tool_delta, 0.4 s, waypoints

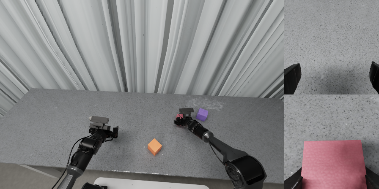R 283 748 478, -1 74 68, 100 -1 3, 54. L -196 621 347, 13 64 76, 99 -1 -16, 98. Camera 780, 0 71 70, 100 0 0

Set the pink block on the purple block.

R520507476498501502488 L500500500500500500501
